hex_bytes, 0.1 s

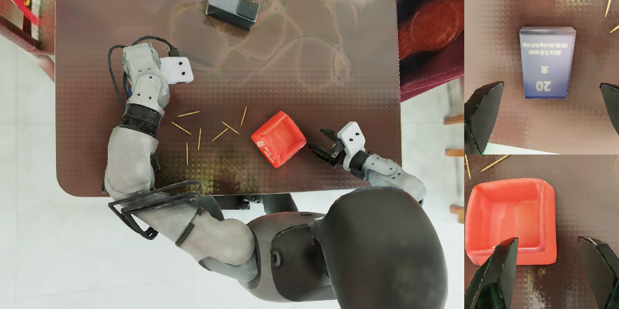R 350 642 72, -49 71 51, 78 9 62, 47. L -53 651 173, 0 100 -1, 28 -1 -96, 81. Camera 728, 20 98 5, 98 -20 0

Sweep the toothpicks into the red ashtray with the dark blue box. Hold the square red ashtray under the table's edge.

8057F68508008008006E67F77F882C7FF7FD7F6001
